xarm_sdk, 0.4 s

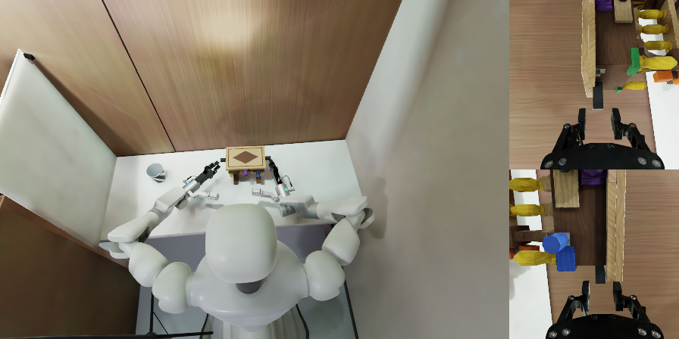R 591 -138 148, 98 22 0, 0 0 100, 29. L 608 138 148, 69 -73 0, 0 0 -100, 31. Camera -136 -29 1298, 52 -2 -85, -7 -100 -3
right.set_servo_cartesian([591.2, -138.2, 148.4, 90.0, 0.0, 102.8])
right.set_gripper_position(354)
left.set_servo_cartesian([607.9, 138.1, 148.1, -90.0, 0.1, -136.7])
left.set_gripper_position(374)

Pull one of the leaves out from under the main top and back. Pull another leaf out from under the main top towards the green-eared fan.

right.set_servo_cartesian([598.3, -138.1, 147.0, 90.1, -0.1, 102.6])
right.set_gripper_position(360)
left.set_servo_cartesian([612.9, 132.9, 147.9, -90.0, 0.2, -136.7])
left.set_gripper_position(359)
